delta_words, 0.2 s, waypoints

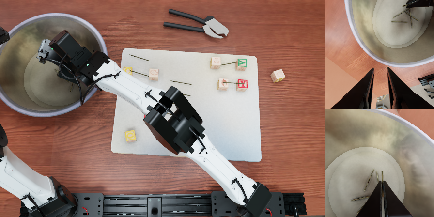R -293 790 404, -57 71 42, 37 -24 90, 3. L -453 662 329, -6 99 9, 78 10 -62, 27. Camera 856, 1 95 31, 100 -1 0

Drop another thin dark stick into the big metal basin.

R up 3 tipaway 1 close 3 L right 1 down 2 near 1 tipaway 0 open 1
